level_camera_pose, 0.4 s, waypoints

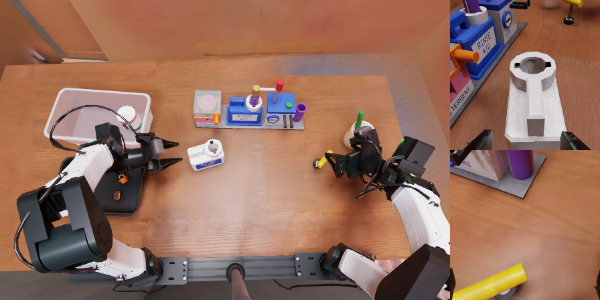R 336 689 257, -36 66 66, 91 8 41, 92. L -151 676 248, 90 34 28, 28 5 -96, 43. Camera 801, -1 94 35, 100 1 0
R584672314464566566591508541092 L462669312590534528528505404043

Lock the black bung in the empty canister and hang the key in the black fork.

R583679304436547561569500573093 L463671311591533527528500404044
